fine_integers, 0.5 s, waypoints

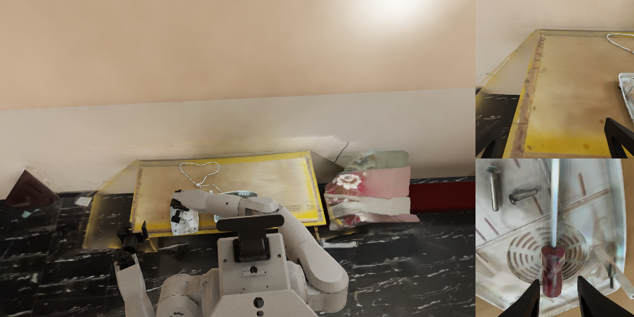R 519 313 52, 20 10 -97, 32 93 16, 33. L 402 528 154, 92 1 -40, 1 -100 -1, 89. Camera -85 38 1514, 51 -3 -86, -9 -100 -2
51867,31305,5163,5055,29056,1990,3261,40174,52780,15441,-26150,-10,-17152,8934

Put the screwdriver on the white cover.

50399,26948,12689,5056,29022,1963,9000,40183,52754,15440,-26149,-4,-17150,8934
